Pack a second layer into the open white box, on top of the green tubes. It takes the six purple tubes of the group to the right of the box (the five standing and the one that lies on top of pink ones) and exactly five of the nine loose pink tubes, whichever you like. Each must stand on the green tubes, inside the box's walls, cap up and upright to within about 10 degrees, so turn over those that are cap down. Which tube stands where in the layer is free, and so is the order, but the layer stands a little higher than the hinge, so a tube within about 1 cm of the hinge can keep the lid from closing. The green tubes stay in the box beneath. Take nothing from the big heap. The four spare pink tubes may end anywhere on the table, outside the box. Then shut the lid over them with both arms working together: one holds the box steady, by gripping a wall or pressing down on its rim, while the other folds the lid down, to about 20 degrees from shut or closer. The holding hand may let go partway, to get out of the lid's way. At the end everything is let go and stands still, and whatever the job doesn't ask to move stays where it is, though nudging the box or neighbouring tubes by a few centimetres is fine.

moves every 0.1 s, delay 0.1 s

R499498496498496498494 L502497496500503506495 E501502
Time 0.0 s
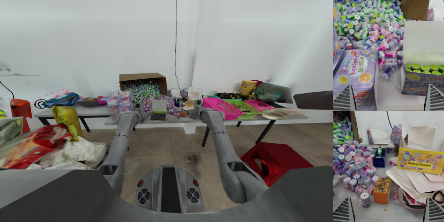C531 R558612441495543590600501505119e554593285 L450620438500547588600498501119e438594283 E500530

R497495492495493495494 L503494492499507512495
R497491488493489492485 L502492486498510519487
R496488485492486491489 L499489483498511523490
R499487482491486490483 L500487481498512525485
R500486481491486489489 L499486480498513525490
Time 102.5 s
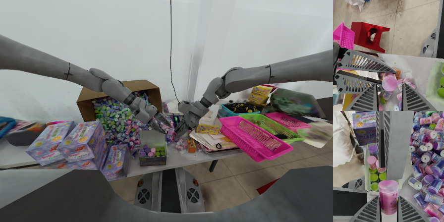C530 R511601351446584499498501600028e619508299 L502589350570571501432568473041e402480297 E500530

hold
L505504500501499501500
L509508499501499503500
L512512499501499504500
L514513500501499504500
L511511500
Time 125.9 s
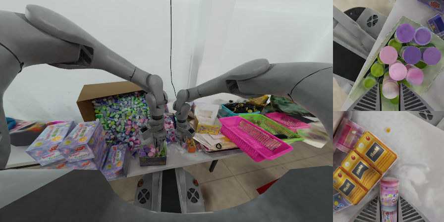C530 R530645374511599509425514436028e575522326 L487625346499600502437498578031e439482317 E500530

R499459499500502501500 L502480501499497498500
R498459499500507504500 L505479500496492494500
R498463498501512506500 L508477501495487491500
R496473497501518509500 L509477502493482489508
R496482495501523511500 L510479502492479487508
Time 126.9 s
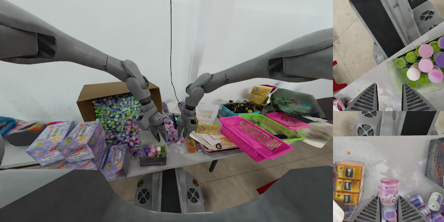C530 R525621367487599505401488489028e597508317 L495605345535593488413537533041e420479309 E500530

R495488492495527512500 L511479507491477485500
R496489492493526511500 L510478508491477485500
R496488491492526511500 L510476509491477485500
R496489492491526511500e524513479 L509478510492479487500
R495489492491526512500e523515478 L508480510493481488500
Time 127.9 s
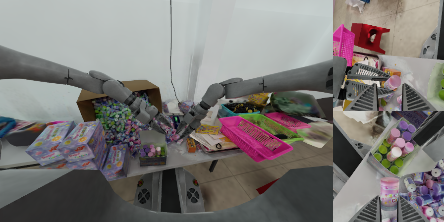C530 R518609357451587501444467576028e619514299 L503589349571571500432568474041e398486296 E500530

R495490491484523511500 L500499502
R495490491484522510500 L500499502
R495491490483521510500 L500499502
R495491491484519509500e508512485
R496492492485517508500
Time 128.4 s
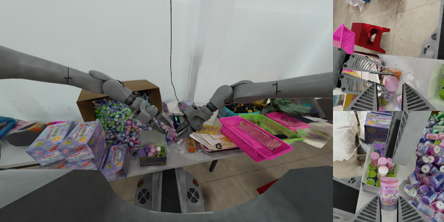C530 R514603353435576499482486597028e624518291 L503589350571571501432568473041e398486296 E500530

R498497492488512506500
R499499495493508504500
R499499498497504502500
hold
hold
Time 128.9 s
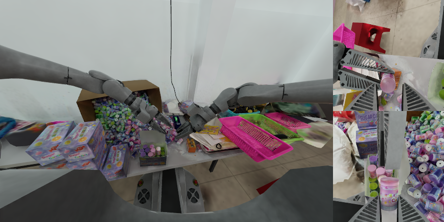C530 R513601351429571499499500600028e626521287 L503589350571571501432568473041e398486296 E500530

hold
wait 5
L505504500499501500500
L510508500
L514512499
L515514499499501500500
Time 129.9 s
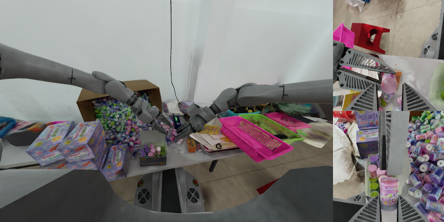C530 R513601350429571499499500600028e626521287 L505591350570571500432568473041e399486299 E500530

L512512498
L508509499
L504504500500501499484
L502502500500501499484
L501501498500501500491
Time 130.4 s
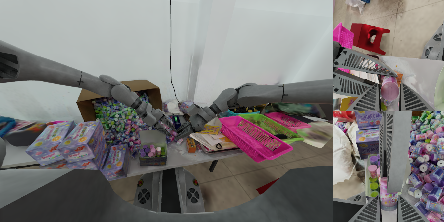C530 R513601350429571499499500600028e626521287 L509595351571571499432568473031e402487302 E500530

L501500498
L501500498
L501500498
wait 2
R500500500500500500511
R500500500500500500511
R500500500500500500508
hold
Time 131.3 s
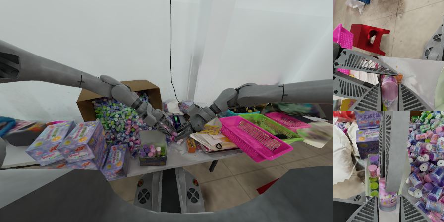C530 R513601350429571499499500600037e627521287 L509595350571571498432568473027e403487303 E500530

hold
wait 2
R505495500 L496500500501502502500
R511490500 L493500500502505505500
R515491506502496497500e499489502 L490501501505509509500
R517495513503493493500e495485512 L488504501506512512500
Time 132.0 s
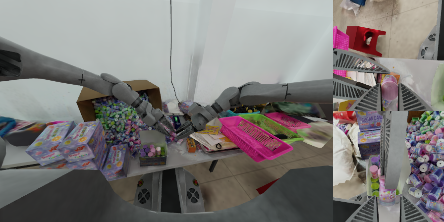C530 R515599350429571498498501600038e626520287 L508595349567574496427565478027e405486303 E500530

R513501523506489489500 L487507502507516515500
R510511528507485486500 L486509502508518517500
R507520530508482483500 L486509502509518518500
R505524532508481482500 L486509503509518518500
R503525532507480481500 L486508504508519518500e535491510
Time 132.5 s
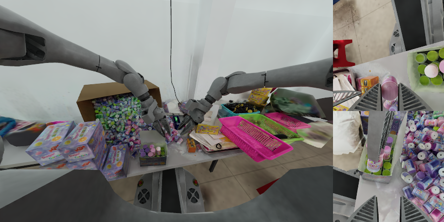C530 R521603362447585493475493597038e617513302 L500599350542590491410542509027e419479309 E500530

R503525532507480481500 L486508504508519518500e535493509
R502525532508480482500 L486510503507518518500
R503525532508480482500 L486509503507518518500
R503526531507480482500 L489512504507515515500
R502526530507481482500 L492516504505512511500
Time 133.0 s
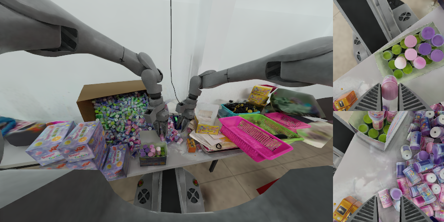C530 R524615379479598493443493582038e594512319 L493604352509599496410510542027e436475313 E500530

R501529524505484486500 L495520502503507507500
R501532518504487489500 L497523500501504504500
R503532509502493493500 L499519500
R501530504501496496500e483511504 L501515499
R503523502501498498500e490506502 L501508500
